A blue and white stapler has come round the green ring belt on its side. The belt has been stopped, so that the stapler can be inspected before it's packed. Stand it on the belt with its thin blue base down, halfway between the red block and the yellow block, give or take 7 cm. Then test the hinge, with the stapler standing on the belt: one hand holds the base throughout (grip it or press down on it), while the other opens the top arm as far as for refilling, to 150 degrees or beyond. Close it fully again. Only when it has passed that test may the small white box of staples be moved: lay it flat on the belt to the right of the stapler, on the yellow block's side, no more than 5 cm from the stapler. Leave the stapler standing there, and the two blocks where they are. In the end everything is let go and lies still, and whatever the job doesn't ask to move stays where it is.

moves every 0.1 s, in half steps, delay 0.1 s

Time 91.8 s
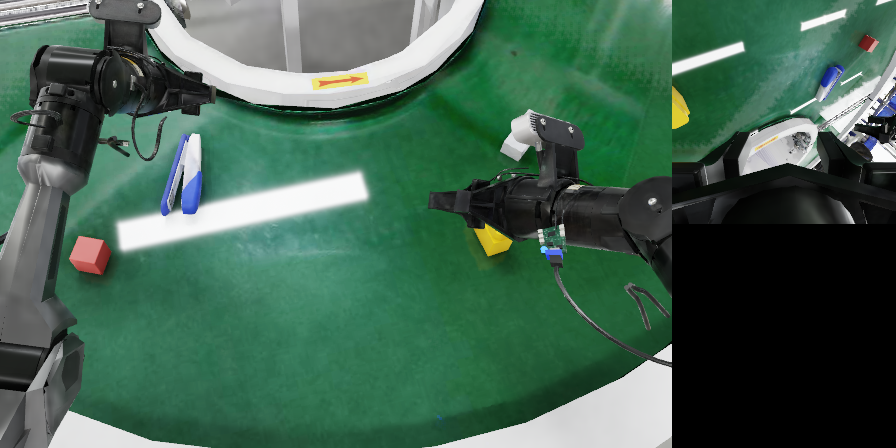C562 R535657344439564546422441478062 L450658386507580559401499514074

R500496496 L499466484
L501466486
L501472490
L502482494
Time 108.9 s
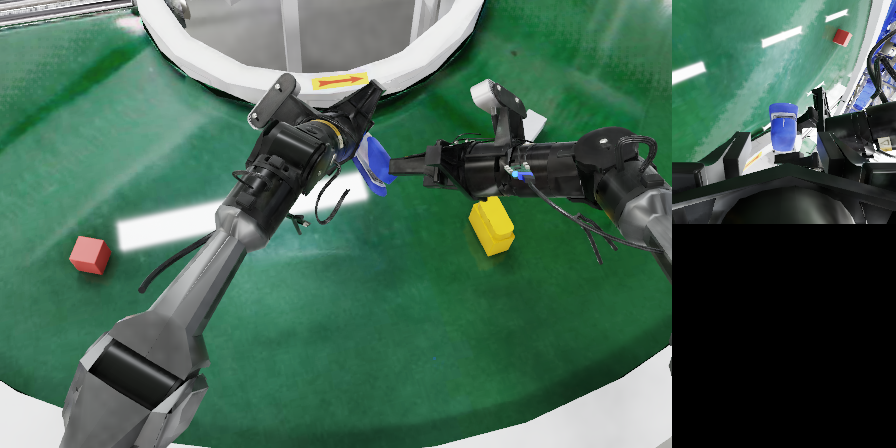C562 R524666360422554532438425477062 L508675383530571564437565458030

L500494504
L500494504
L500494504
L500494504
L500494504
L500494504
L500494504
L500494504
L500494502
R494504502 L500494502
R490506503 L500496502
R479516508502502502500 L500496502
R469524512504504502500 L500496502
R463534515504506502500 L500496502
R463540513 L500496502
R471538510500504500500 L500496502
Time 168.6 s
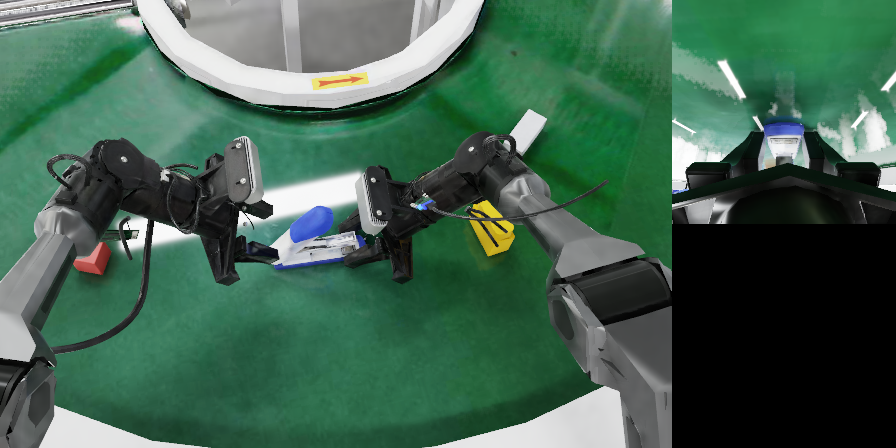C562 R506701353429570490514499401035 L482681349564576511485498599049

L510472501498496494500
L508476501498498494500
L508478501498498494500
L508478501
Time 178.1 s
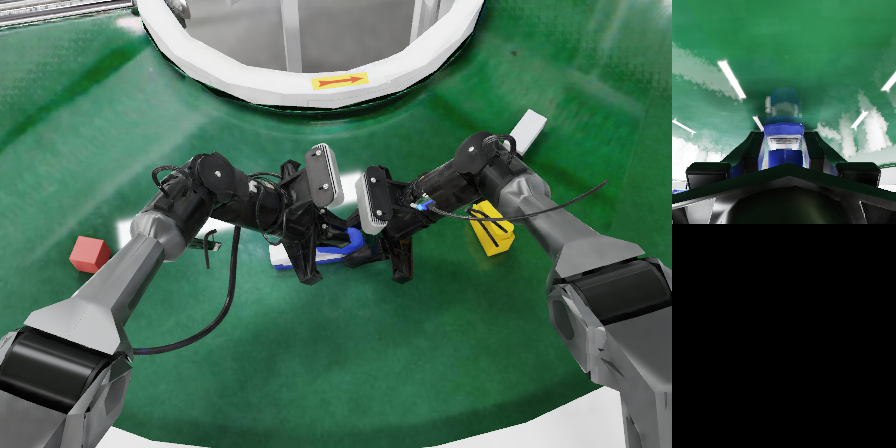C562 R506701353429570490514499401035 L505690353567573513483498599005

L500518494
L500516494
L500518496
L500518496
L500516496
L500516494
L500516496
L500516496
L492508493
L486498493
L473476490
L457456487
L445440486
L435430487
L426424500500492502500
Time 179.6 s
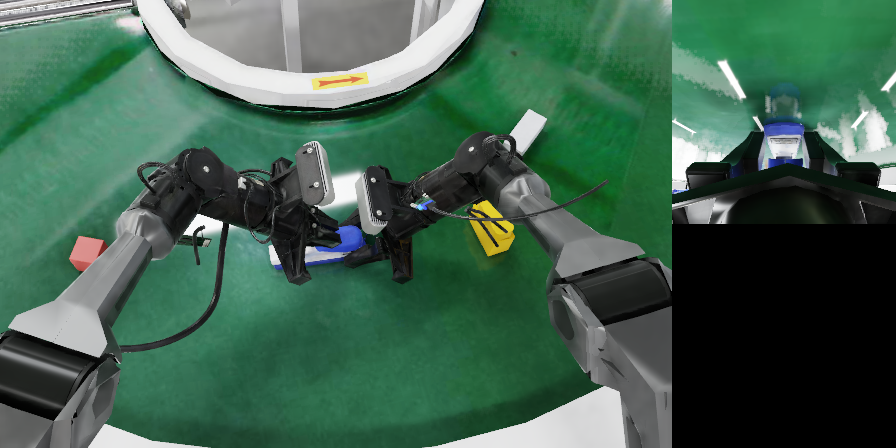C562 R506701353429570490514499401035 L500686351566574512485498599005

L419426510502486502500
L429442511504486502500
L427452512504482502500
L421458516504480504500
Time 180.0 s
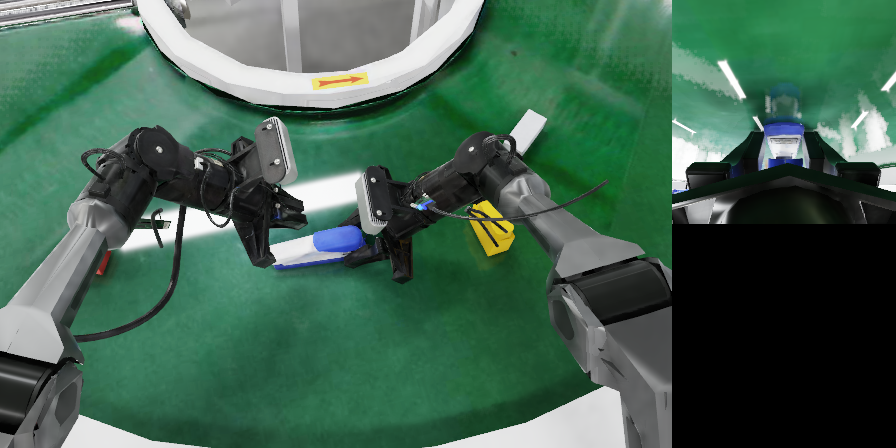C562 R506701353429570490514499401035 L490677353564575516479496598005

L414458520504476504500
L408456521506474504500
L404456519506474504500
L406456517508474505500
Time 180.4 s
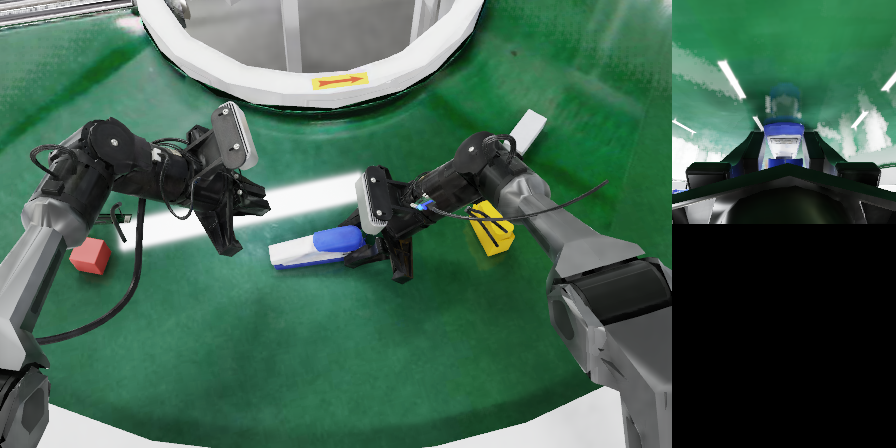C562 R506701353429570490514499401035 L478673356560576524469494595005

L406456517508472507500
L405458515508472507500
L404458517510472507500
L403460515510470507500
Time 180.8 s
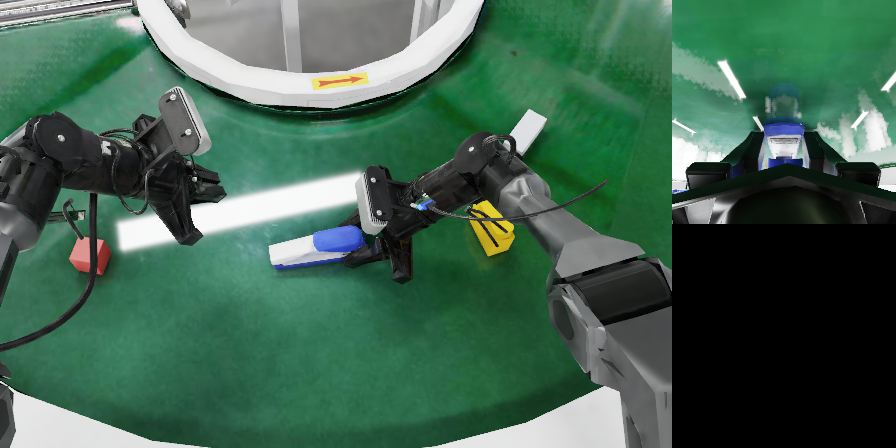C562 R506701353429570490514499401035 L465667358554578532459491591005

L401458512510468507500
L401460508510470507500
L405462507510472507500
L415466506510474505500
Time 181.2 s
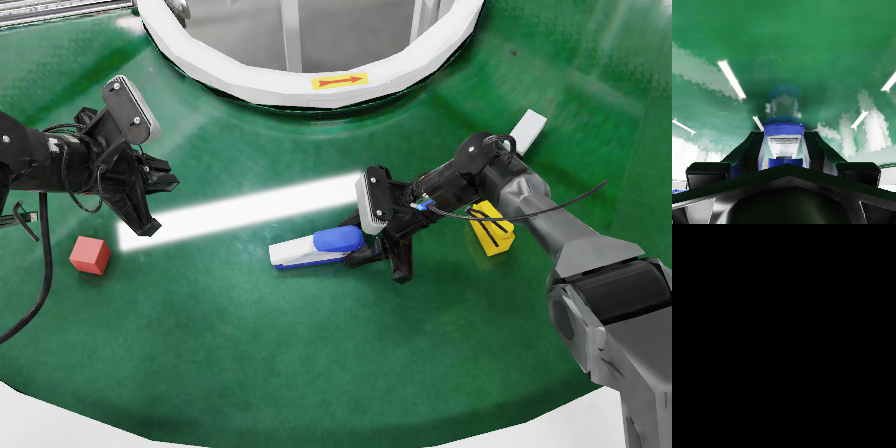C562 R506701353429570490514499401035 L451662358547578541448487584005

L427470504510476505500
L437474505508478505500
L445476506508482505500
L456482505508484505500
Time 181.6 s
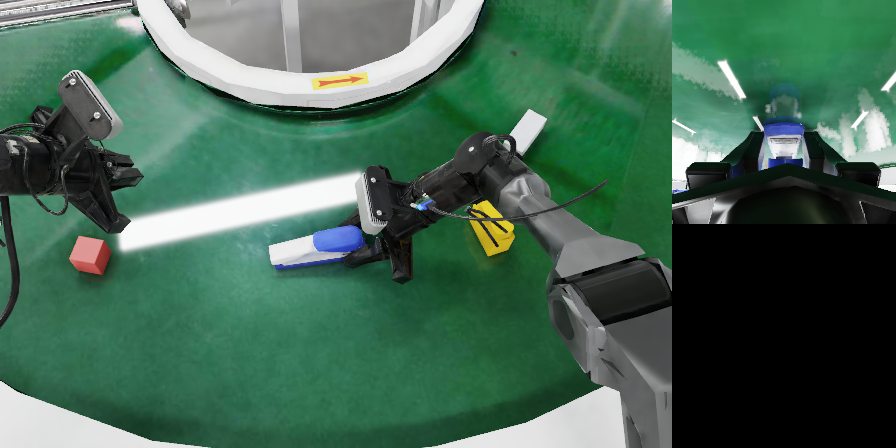C562 R506701353429570490514499401035 L443659358542578547441484579005

L460484505508486505500
L462484505506486504500
L461484507506486502500
L461482507506486502500
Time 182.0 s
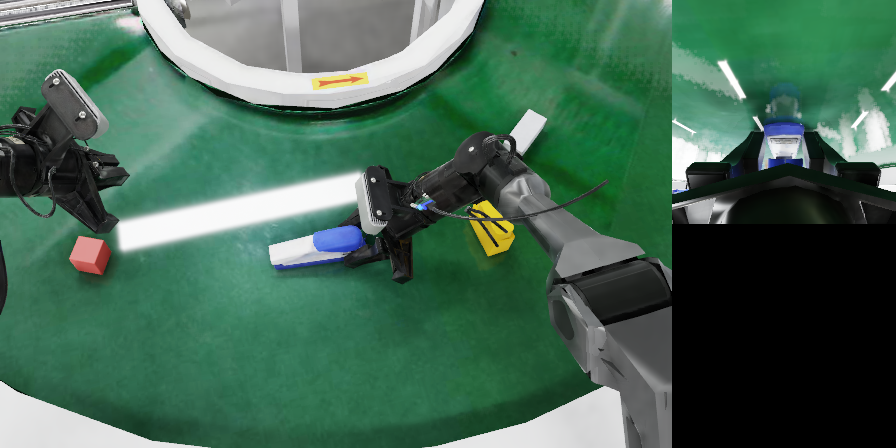C562 R506701353429570490514499401035 L439658358539578549438483577005

L462482505508488503500
L465482505508488505500
L471486506508490505500
L475488508506492504500
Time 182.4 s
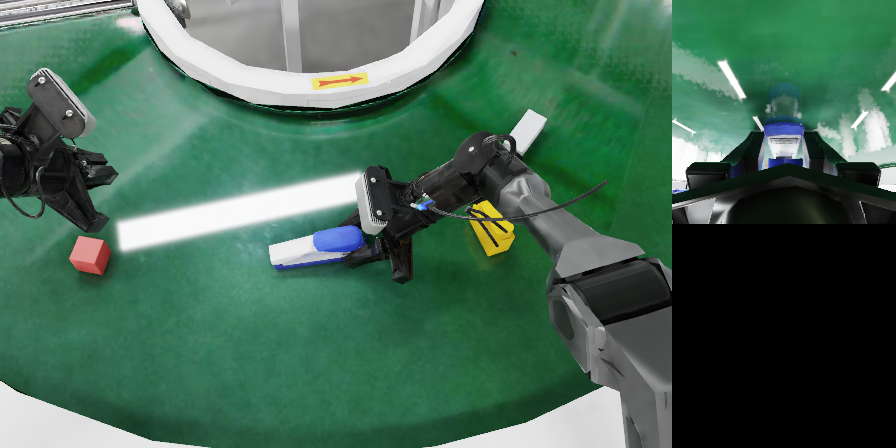C562 R506701353429570490514499401035 L436657357537578550436483575005

L477490508506492502500
L477490508506492502500
L479490508506492502500
L479490508506492502500
L479490508506492502500
L479490508506492502500
L479490508506492502500
L483492507504494502500
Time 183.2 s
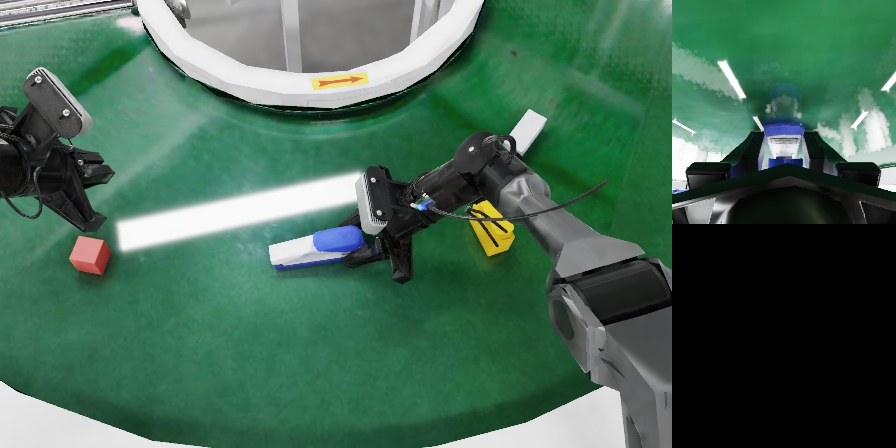C562 R506701353429570490514499401035 L435656357536578551435481574005

L490494505
L494496504
L498496504
L498496502
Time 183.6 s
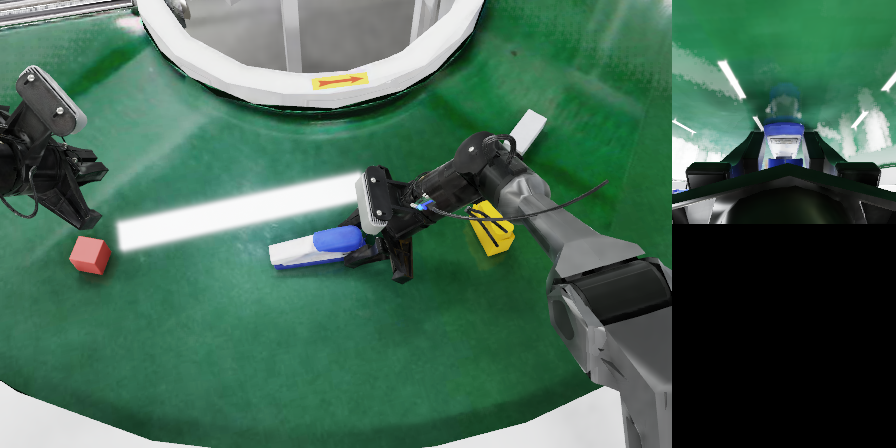C562 R506701353429570490514499401035 L434656358535578553434481572005

L498496502
L498496504
L498496504
L498496502
L498496502
L498496504
L498496504
L498496502
L498496502
R500500500500500500521 L498496504
R500500500500500500521 L498496504
R500500500500500500517 L498496502
L498496502
L498496504
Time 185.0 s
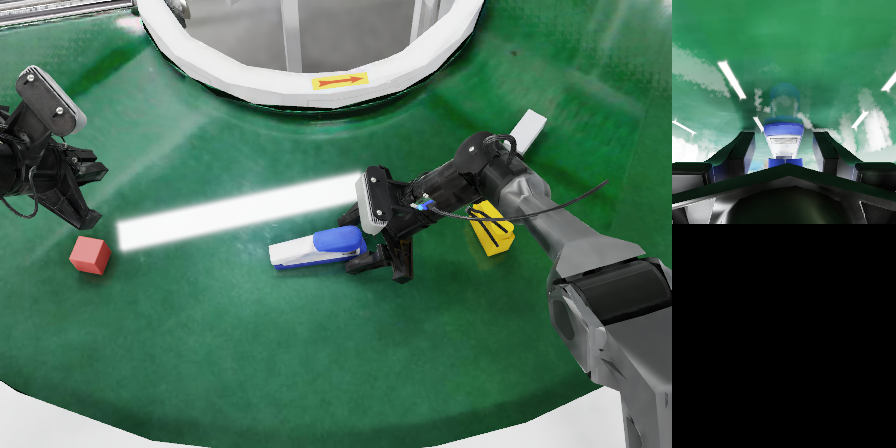C562 R506701353429570490513499401054 L434656358535578553434481572005

L498496504
L498496502
L498496502
L498496504
L498496504
L498496504
L498496504
L498496504
L498496502
L498496502
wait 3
R506492500
R512486501
R528470502
R540454503502500498500
R545432511502506496509
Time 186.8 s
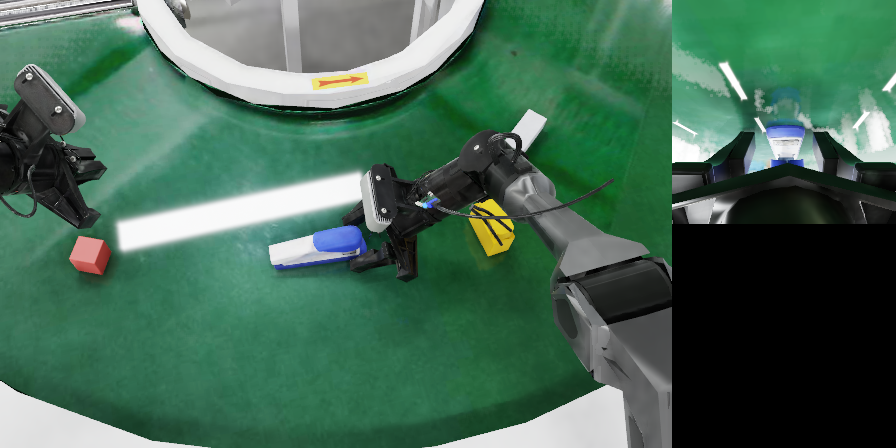C562 R509701354430570490512499401054 L434656358534577553434480572005

R543414517503512492509
R540408525501522488505
R538410533499530484500
R536424533497536484500
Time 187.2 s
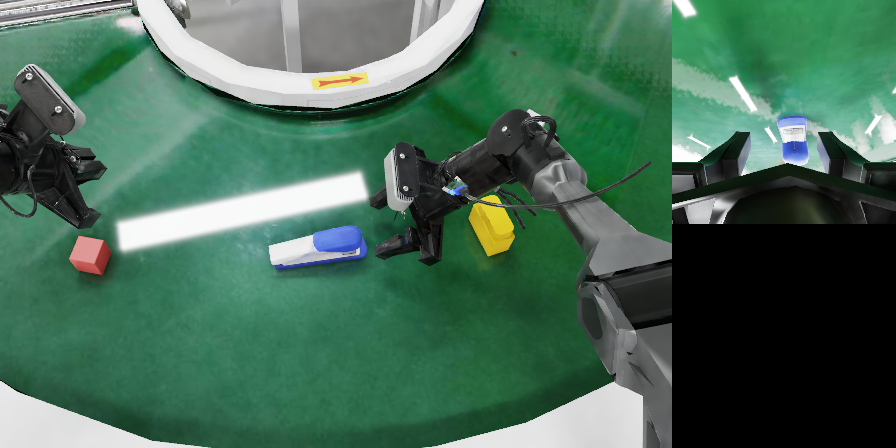C562 R517693358434575496502496400062 L434656358534577553434480572005

R536436533495540484500
R536446533495540484500
R535452537495542484500
R535454539497542484500
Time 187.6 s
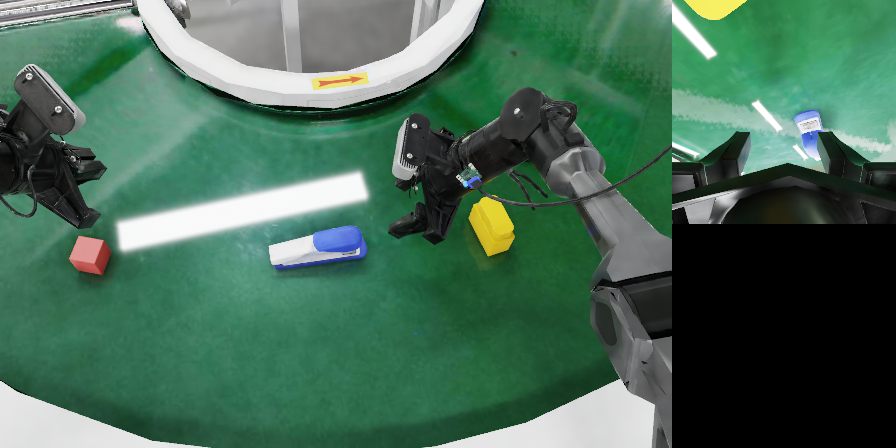C562 R523688361442582502483490402062 L434656358534577553434480572005

R535456539499544484500
R535458539499544484500
R535458539501544486500
R535460541503546486500
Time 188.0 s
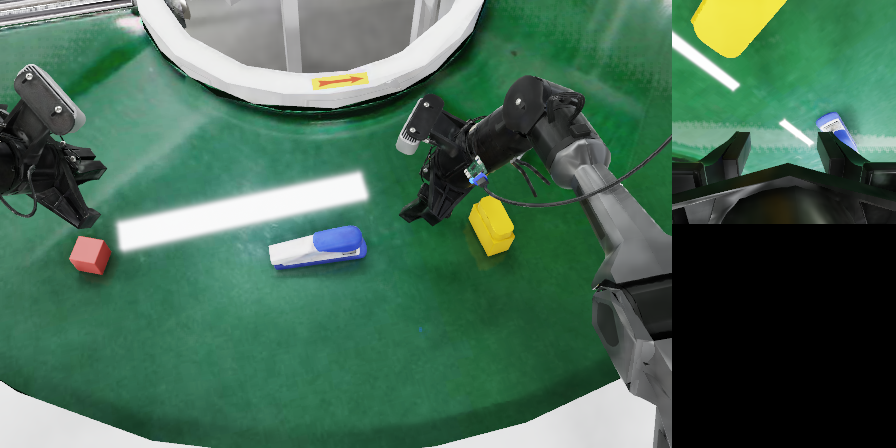C562 R530687366454589509456486412062 L434655358534577553434480572005

R537464539503546486500
R537464541505546486500
R537464543507546486500
R537466543509546487500
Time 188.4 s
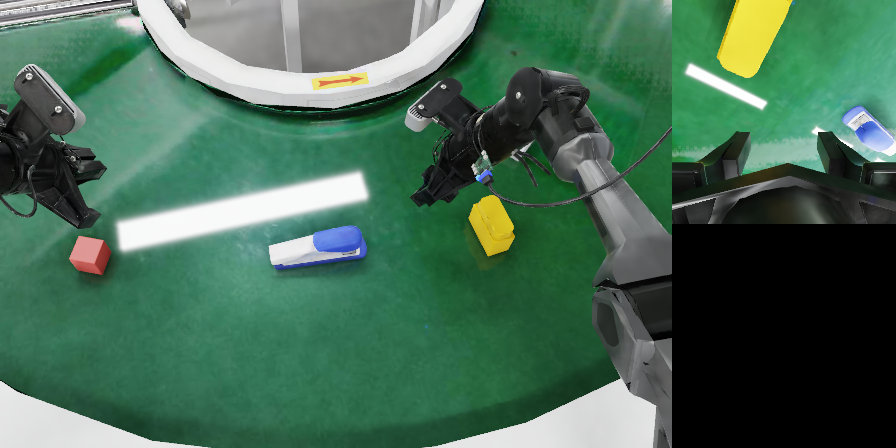C562 R536686370465593514433486427062 L434655358534577553434480572005

R537468543509546489500
R537470545511546489500
R537468545513546489500
R539466545515546487500
